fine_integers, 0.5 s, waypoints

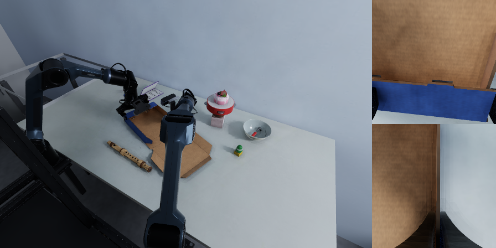R 480 20 22, 17 54 -82, 95 -31 0, 2. L 396 188 57, 18 23 -96, -94 32 -10, 100. Camera -109 -429 657, 63 39 -67, 52 -85 0
47992,1965,2176,-21850,-15897,-6826,243,39580,18760,5707,-16818,23120,1146,9980

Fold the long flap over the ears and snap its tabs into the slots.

47729,-31,248,-22059,-16244,-6025,0,38899,22098,3678,-16913,22041,3644,9980
